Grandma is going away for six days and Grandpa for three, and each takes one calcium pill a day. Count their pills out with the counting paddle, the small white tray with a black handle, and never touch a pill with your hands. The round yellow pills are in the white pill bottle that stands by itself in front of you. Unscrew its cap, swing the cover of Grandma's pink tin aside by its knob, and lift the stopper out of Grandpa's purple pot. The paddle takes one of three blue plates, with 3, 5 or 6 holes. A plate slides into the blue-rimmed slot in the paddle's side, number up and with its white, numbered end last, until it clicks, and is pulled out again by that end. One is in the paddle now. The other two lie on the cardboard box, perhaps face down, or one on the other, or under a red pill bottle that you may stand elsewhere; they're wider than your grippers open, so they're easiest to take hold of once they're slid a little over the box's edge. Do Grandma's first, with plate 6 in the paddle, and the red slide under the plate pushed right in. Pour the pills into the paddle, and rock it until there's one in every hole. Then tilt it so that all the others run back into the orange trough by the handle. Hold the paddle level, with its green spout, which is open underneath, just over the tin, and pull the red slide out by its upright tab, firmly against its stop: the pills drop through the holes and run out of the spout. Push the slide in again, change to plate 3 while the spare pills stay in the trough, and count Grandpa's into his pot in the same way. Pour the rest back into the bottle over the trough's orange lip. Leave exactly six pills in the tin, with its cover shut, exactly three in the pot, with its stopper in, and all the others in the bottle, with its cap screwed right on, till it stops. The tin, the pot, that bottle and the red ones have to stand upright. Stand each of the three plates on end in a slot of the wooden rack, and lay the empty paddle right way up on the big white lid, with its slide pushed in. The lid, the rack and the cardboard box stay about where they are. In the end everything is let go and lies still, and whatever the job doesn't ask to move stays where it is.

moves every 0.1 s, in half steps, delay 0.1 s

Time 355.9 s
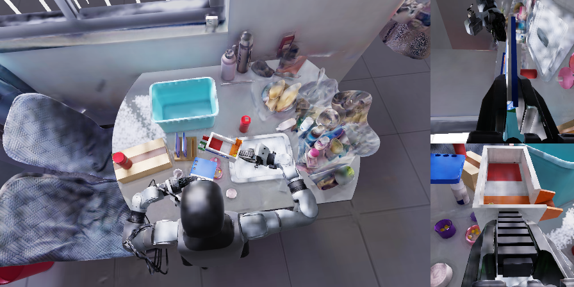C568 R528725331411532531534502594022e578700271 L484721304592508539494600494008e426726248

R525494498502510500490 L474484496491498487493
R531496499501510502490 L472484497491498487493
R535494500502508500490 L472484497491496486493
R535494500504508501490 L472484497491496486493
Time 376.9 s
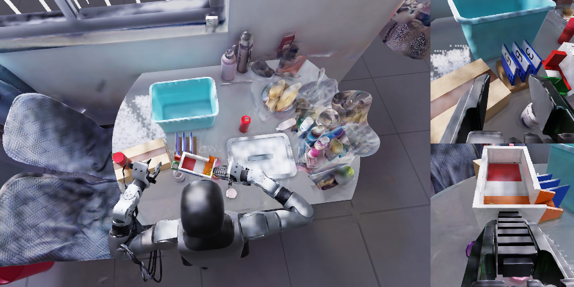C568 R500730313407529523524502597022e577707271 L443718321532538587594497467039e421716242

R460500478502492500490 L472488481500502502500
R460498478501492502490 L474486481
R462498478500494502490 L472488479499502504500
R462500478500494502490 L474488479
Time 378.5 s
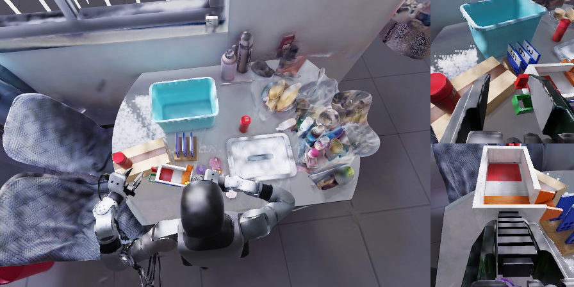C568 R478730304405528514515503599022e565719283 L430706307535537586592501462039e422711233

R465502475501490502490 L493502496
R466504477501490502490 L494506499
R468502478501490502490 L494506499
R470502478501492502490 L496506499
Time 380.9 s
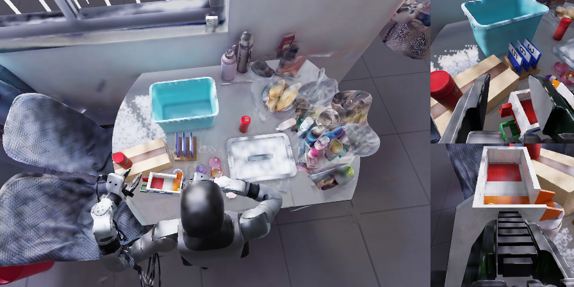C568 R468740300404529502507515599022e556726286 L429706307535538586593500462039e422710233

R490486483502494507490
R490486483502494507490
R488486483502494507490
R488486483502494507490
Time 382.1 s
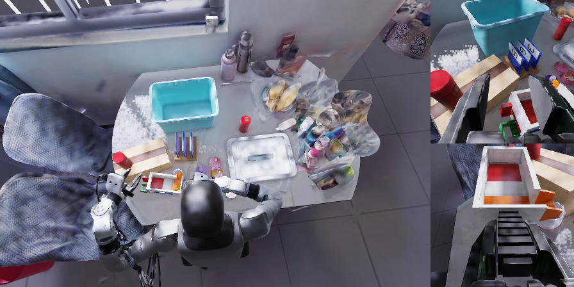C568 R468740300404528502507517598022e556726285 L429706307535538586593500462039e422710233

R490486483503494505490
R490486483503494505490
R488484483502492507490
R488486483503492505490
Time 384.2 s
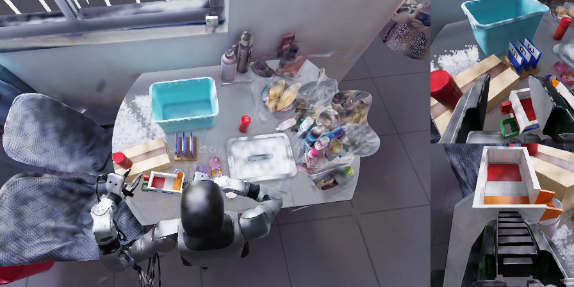C568 R469741301405530503508517598022e556726285 L429706307535538586593500462039e422710233

R489484487503496505490
R489484487503496505490
R489484487503494505490
R489484487502494507490
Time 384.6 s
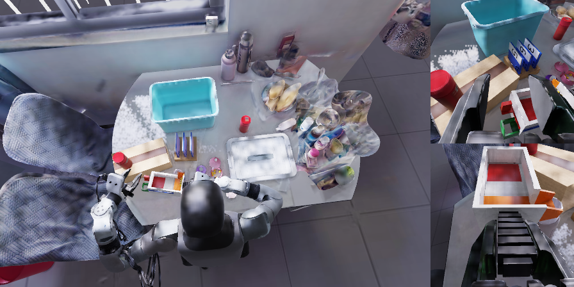C568 R469741301405531503509517598022e556726285 L429706307535538586593500462039e422710233

R489484487502494507490
R489484487502494507490
R489484487502494507490
R489484487502494507490
R489484487502496507490
R489484487502496507490
R489484487502496507490
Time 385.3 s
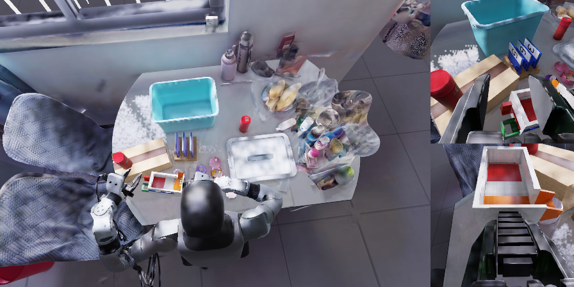C568 R469742301405531503508517598022e556726285 L429706307535538586593500462039e422710233

R489482487502494507490
R489484487502494507490
R491486487503494505490
R492488490503496505490
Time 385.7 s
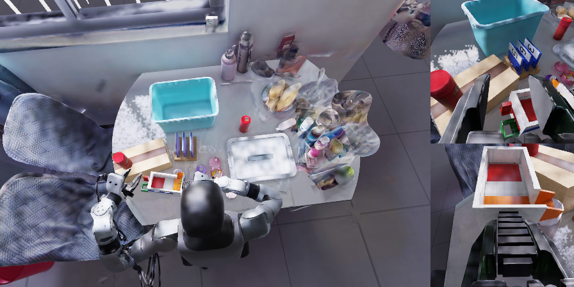C568 R469741301405530503508517598022e556726285 L429706307535538586593500462039e422710233

R492488490503496505490
R492488490503496505490
R494490490503496505490
R494490490503496505490
R492490490503496505490
R492490490
R494492490
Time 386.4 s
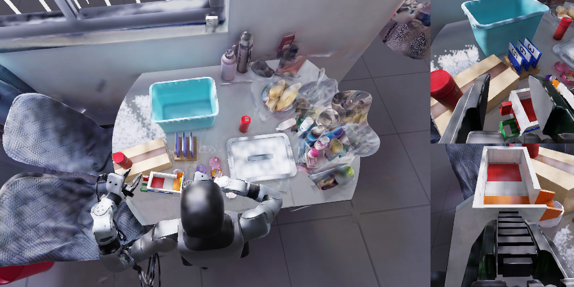C568 R469740300404529502508517598022e556726285 L429706307535538586593500462039e422710233

R494492490
R492492490
R492492490
R494492490
R494492490
R494492490
R494494492
R495496495501498502490
R497496495
R496496493
R496494493
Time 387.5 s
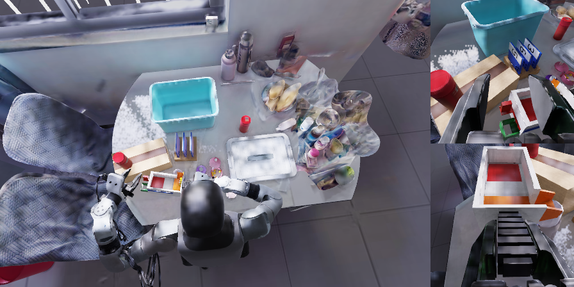C568 R469741301404529503508517598022e556726285 L429706307535538586593500462039e422710233

R494492492
R494492492
R494492492
R494492492
R494492492
R496494493
R497496495
R497498495
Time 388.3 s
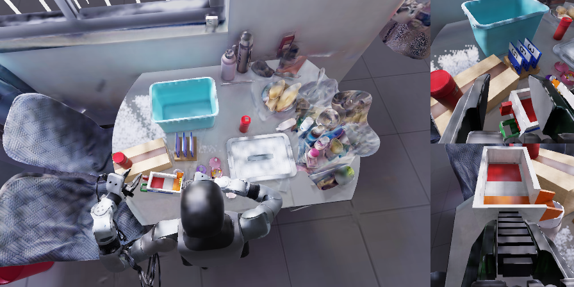C568 R468740300404528502507516598022e556726285 L429706307535538586593500462039e422710233

R499498498
R499498498
R499498498
R499498496
R499498496
R499498498
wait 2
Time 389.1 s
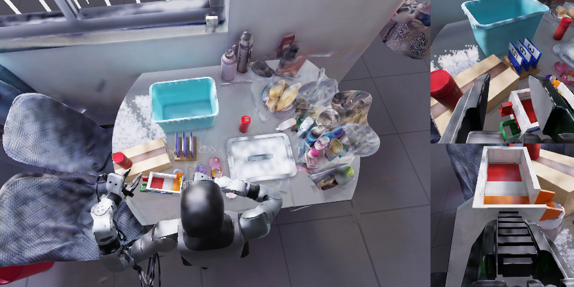C568 R468740300404528502507516598022e556726285 L429706307535538586593500462039e422710233

R491498496494496501490
R485496494489494503490
R483498494487492503490
R489500495485494503490
R490498498485494503490
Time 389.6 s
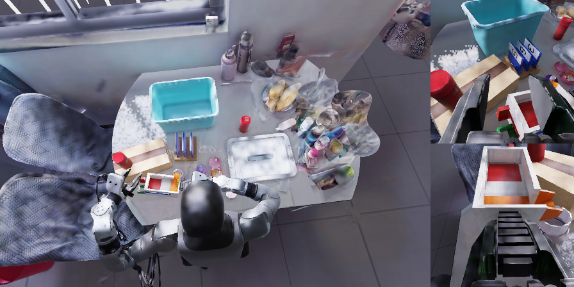C568 R466739300404526498503520598022e554726286 L429706307535538586593500462039e422710233

R495500497483496502490
R498500501483496502490
R501500502485498503490
R501500502485498503490
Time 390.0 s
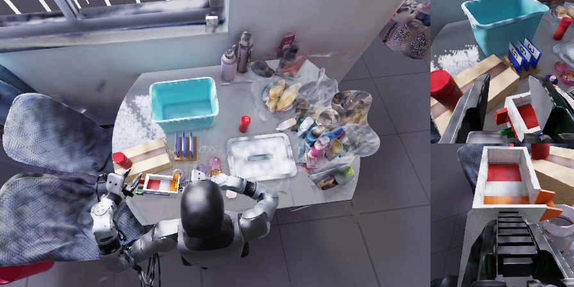C568 R465740299403525493501528596022e553727287 L429706307535538586593500462039e422710233

R500496502487498501490
R500496500487498501490
R500494500487496501490
R500494500487496503490
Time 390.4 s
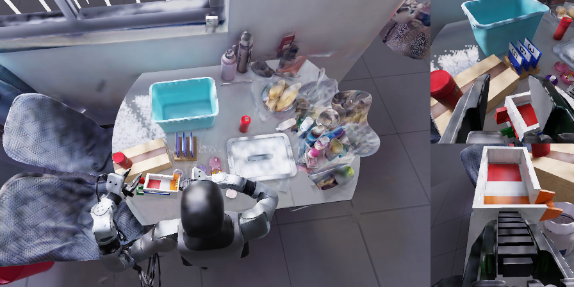C568 R465740300404525491500534594022e552726287 L429706307535538586593500462039e422710233

R500494502487498501490
R500492502487498501490
R501492502487498501490
R501492502487498503490
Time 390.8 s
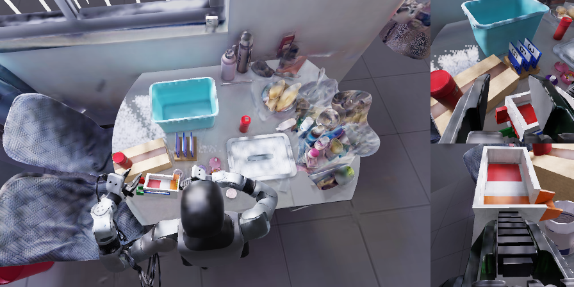C568 R465739300404524488499539592022e552726288 L429706307535538586593500462039e422710233

R501492502487498503490
R500492502487498503490
R500492502487496501490
R500492500487496501490
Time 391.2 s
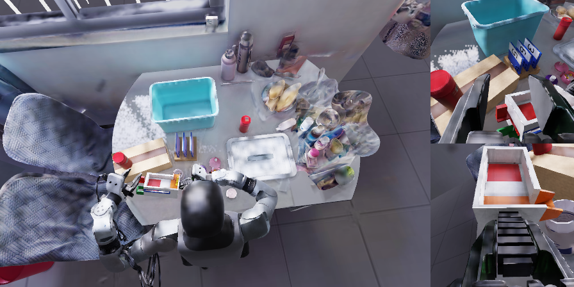C568 R466739300404522486498545589022e552726289 L429706307535538586593500462039e422710233

R502492500487498501490
R500492500487498503490
R500490502487498503490
R500490502487496503490
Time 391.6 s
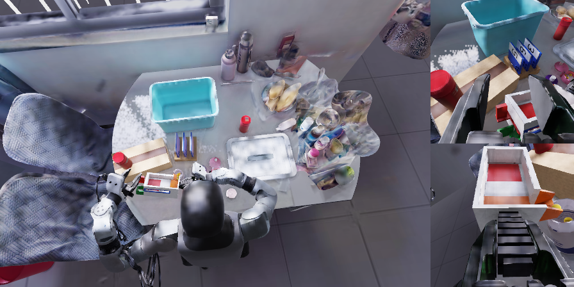C568 R466738301404522484497550587022e551725289 L429706307535538586593500462039e422710233

R501490502485496503490
R502490500485496503490
R501490502485498503490
R500490502485498503490
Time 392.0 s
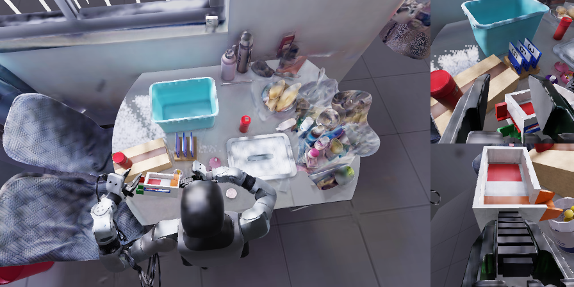C568 R466737301404520482496555583022e551725290 L429706307535538586593500462039e422710233

R500488502483496502490
R501486504481494504490
R503486505477494503490
R503486505477496503490
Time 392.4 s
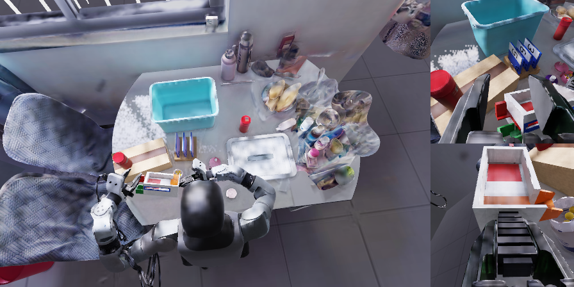C568 R466737302404518478494562579022e550724291 L429706307535538586593500462039e422710233

R501488502483496502490
R500490500489498503490
R500490498493498504490
R500490498495498503490
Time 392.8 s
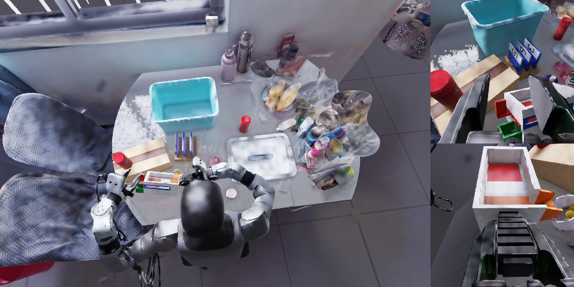C568 R466736303404517476494567574022e549724292 L429706307535538586593500462039e422710233

R500492498
R500492498
R500492500
R500492500
R500492500
R500490498
R500490498
R500492498
R499494498
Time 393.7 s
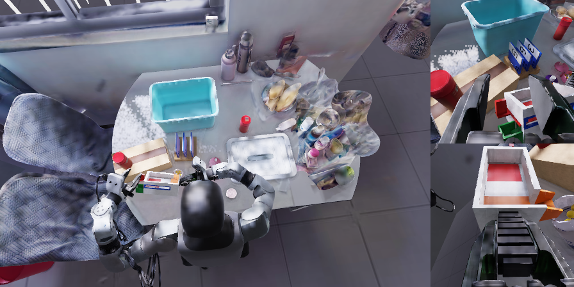C568 R466736303404516476493568573022e549724292 L429706307535538586593500462039e422710233

R499494498
R500496500
R500496500
R500496500
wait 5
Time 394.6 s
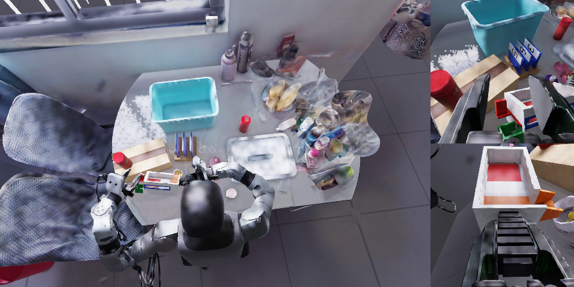C568 R466735302404515475492568573022e549724292 L429706307535538586593500462039e422710233

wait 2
R499490496516504500490
R496480491531506499490
R495474486543508500490
R494478490548510499490
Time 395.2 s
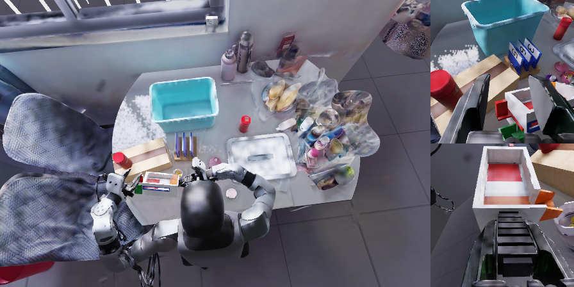C568 R466733301404518478493561579022e550723292 L429706307535538586593500462039e422710233

R496482493548512499490
R495484495548512499490
R500486498548514499490
R504490501548516497490
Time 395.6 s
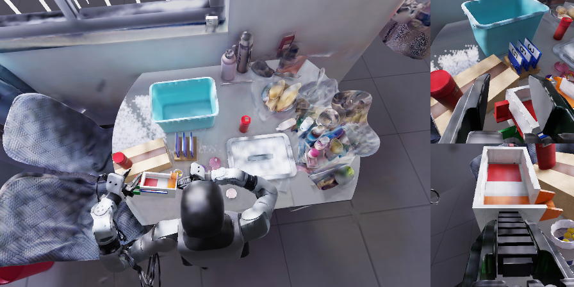C568 R465729299403523488498538593022e552723291 L429706307535538586593500462039e422710233

R515494508532516497490
R523494516518516500490
R529498524508518502490
R529492526507520504490
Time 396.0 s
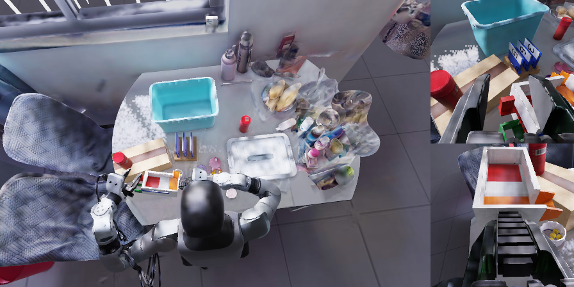C568 R468728299403526498505523597022e555722290 L429706307535538586593500462039e422710233

R529490526507520504490
R527492523507518504490
R527494523505518503490
R528494521505518503490
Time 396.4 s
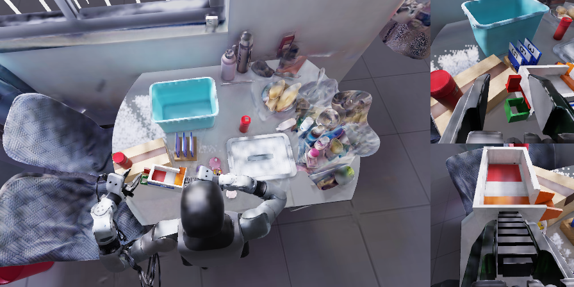C568 R473727303403525508513521597022e560722286 L429706307535538586593500462039e422710233

R529494524503518503490
R531494524503518503490
R531494524503518505490
R532496522503518503490
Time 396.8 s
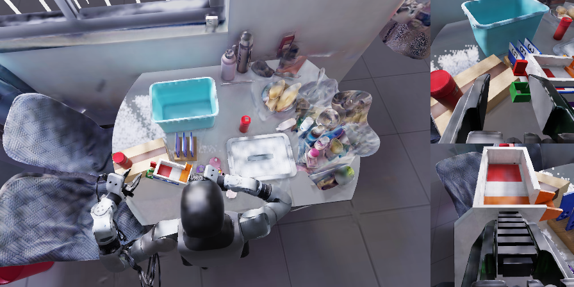C568 R478727306404524517522521595022e564721282 L429706307535538586593500462039e422710233

R524496518503514503490
R524496518503514503490
R526498519501516502490
R532500520502518500490
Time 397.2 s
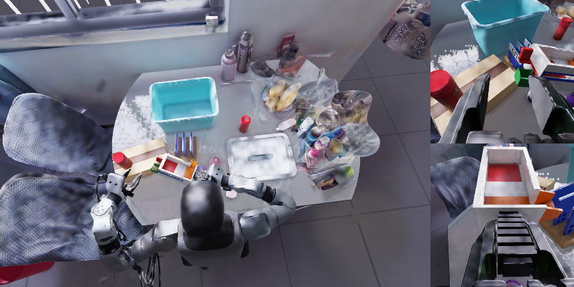C568 R483727308405523524528521593022e567720278 L429706307535538586593500462039e422710233

R532500520504518501490
R534500521504518501490
R532498520504518501490
R526498519504514501490
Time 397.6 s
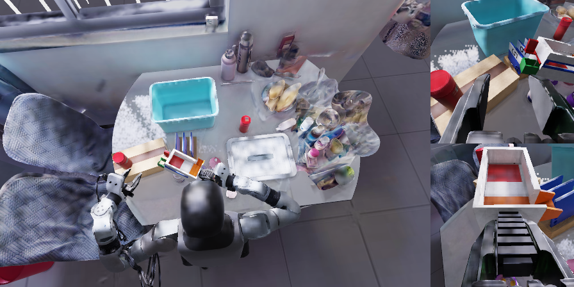C568 R488727311408523532537522590022e570718274 L429706307535538586593500462039e422710233

R525500516504514501490
R529504517504516499490
R535508519504518499490
R536504519504518499490
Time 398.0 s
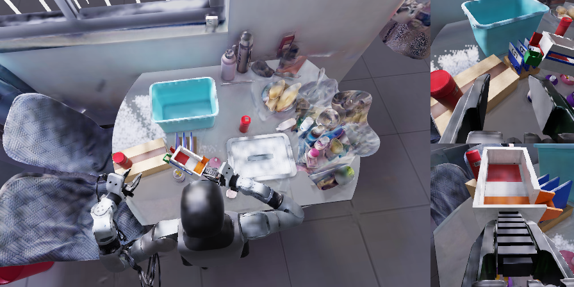C568 R492728313410522538543523587022e572717270 L429706307535538586593500462039e422710233

R536502519504518499490
R536504519505516497490
R527504515505512497490
R529506515505514497490
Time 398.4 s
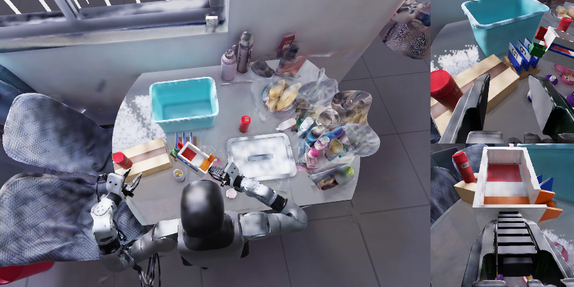C568 R498728315414522546550523583022e574715266 L429706307535538586593500462039e422710233

R532508514503514497490
R537512515503516495490
R537510515505516495490
R538510513505516495490
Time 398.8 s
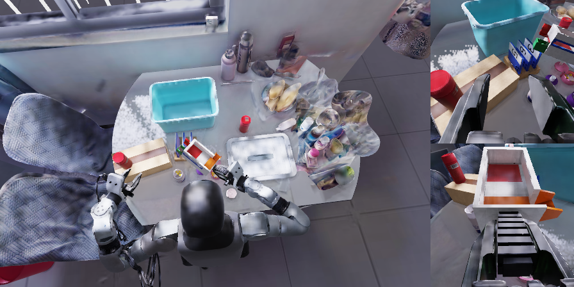C568 R502730317417523552556523579022e575714263 L429706307535538586593500462039e422710233

R538510513503516495490
R532508512503514495490
R533508510503514495490
R535512510503514495490
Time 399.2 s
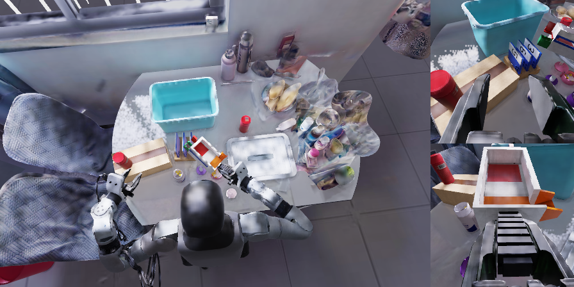C568 R508731319422523558562523575022e576712259 L429706307535538586593500462039e422710233

R538514511504516493490
R539512509504516493490
R539512508504516493490
R539512509504516493490
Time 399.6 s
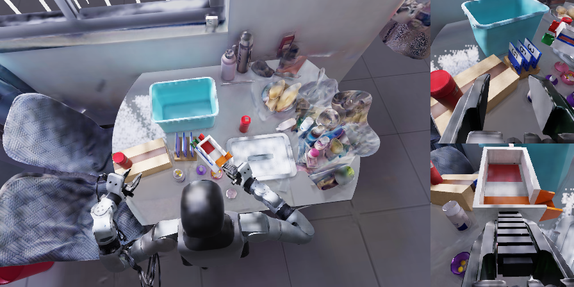C568 R513733320427525564568522569022e577711256 L429706307535538586593500462039e422710233

R537512509504514493490
R537512507502514492490
R538514505502514492490
R538512503502514490490
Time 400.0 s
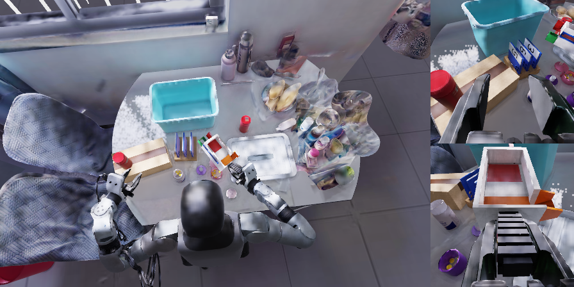C568 R519735321433526569574521564022e577710253 L429706307535538586593500462039e422710233

R538512505502514490490
R538512503502514490490
R540514504502512490490
R540514504502514490490
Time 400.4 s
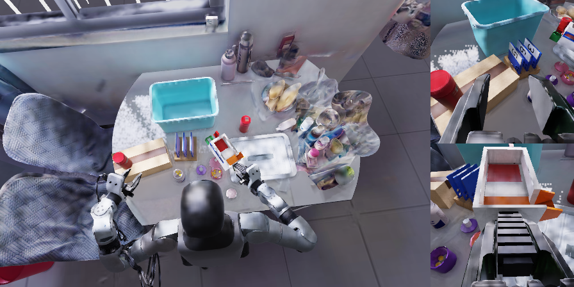C568 R525737321439529574579519558022e577708250 L429706307535538586593500462039e422710233

R530510503502510492490
R529508501502510492490
R533510500500510492490
R539514499500512490490
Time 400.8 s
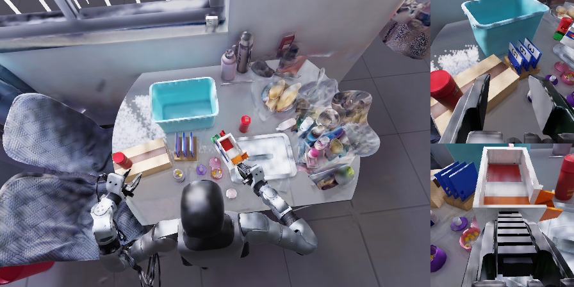C568 R529738322444530577583518554022e577707248 L429706307535538586593500462039e422710233

R541514500500512490490
R539512499500512490490
R539512499500512490490
R539512499500512490490
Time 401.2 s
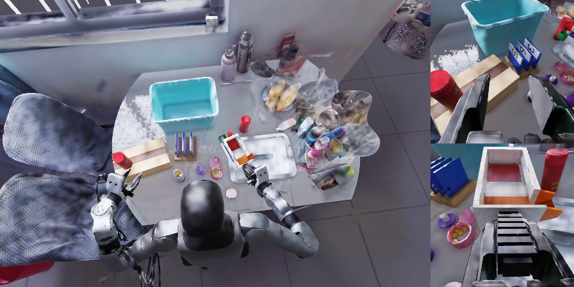C568 R535740322450533580586516548022e577706246 L429706307535538586593500462039e422710233

R535510498500510490490
R535510498500510490490
R536510496498510489490
R540512497498512489490
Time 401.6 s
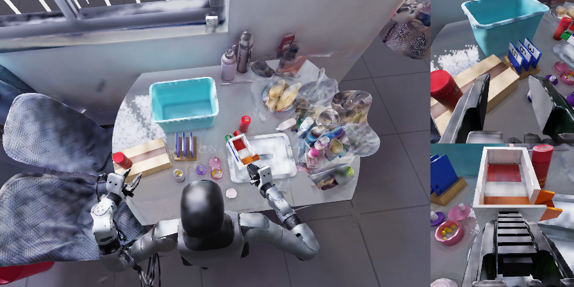C568 R540741322455534583589514543022e577705244 L429706307535538586593500462039e422710233

R540512495498512489490
R542510498498512489490
R542510496498512489490
R544512496499512487490
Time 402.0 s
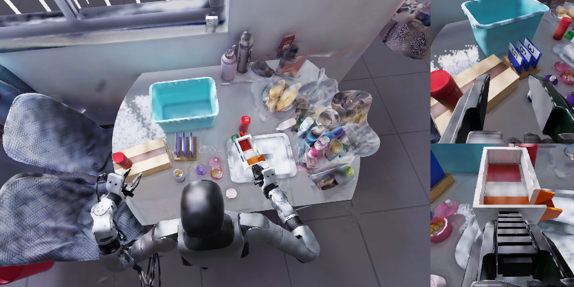C568 R546743322461537585592512537022e576704243 L429706307535538586593500462039e422710233

R538510497498512489490
R538510497498510489490
R540510495498510489490
R545512494497512489490
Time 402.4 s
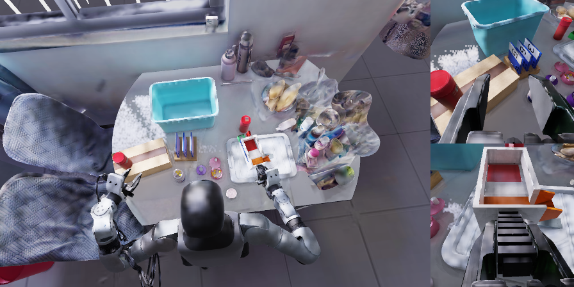C568 R551744322467539586594509532022e576703242 L429706307535538586593500462039e422710233

R543512494497512489490
R541510493497512489490
R541512493497512489490
R538510495496510491490
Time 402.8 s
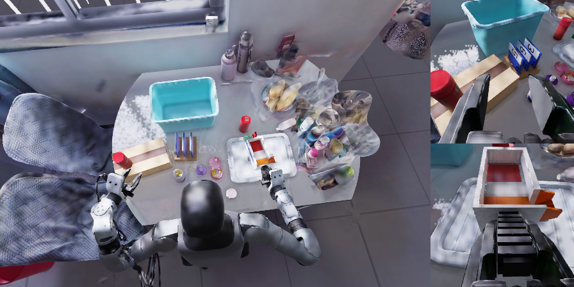C568 R557745321473541587596506527022e576703241 L429706307535538586593500462039e422710233

R536510494498510491490
R530510495498508491490
R522514493498506491490
R518516494498504491490
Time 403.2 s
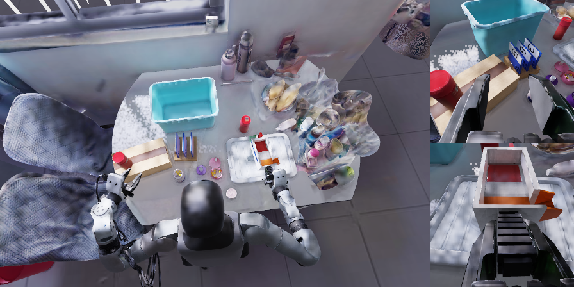C568 R561746321478542588597505522022e576703241 L429706307535538586593500462039e422710233

R514520493498502493490
R512522493498502491490
R512520493498502491490
R512518493498502491490
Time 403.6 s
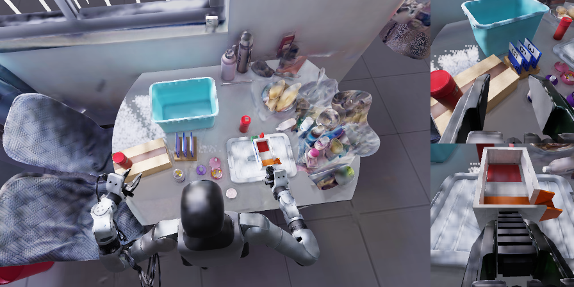C568 R562748321479543588598505521022e576704241 L429706307535538586593500462039e422710233

R512518493498500493490
R512518493498500493490
R510516492498500493490
R508516492498502491490
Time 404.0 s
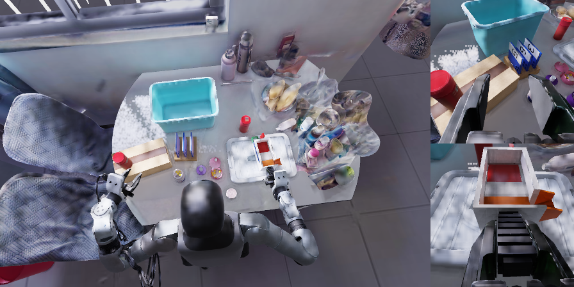C568 R563750321480543588598505520022e575705241 L429706307535538586593500462039e422710233

R508512492498502491490
R508514492498500491490
R510514492498500493490
R508516492498500493490
